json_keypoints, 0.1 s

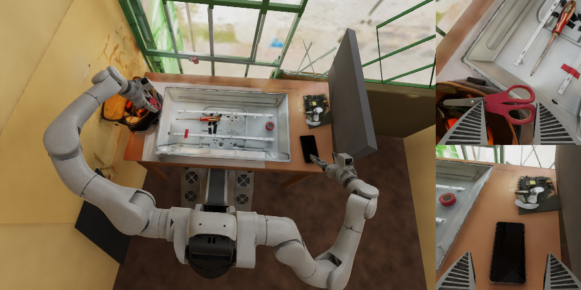R 372 -539 135, 69 12 -71, 17 -99 0, 107. L 582 369 197, 22 -19 -96, -83 -55 -8, 75. Camera 17 -11 1236, 33 2 -95, 6 -100 0
{"right": {"points": [288.9, -552.8, 220.1, 361.4, -476.4, 134.5, 382.5, -601.4, 134.7]}, "left": {"points": [555.5, 391.4, 312.0, 542.3, 342.7, 193.2, 620.9, 394.9, 200.8]}}

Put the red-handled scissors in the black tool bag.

{"right": {"points": [288.9, -552.8, 220.0, 361.4, -475.8, 134.5, 382.7, -602.3, 134.7]}, "left": {"points": [574.5, 455.3, 317.8, 559.7, 410.6, 198.6, 637.1, 456.1, 205.9]}}
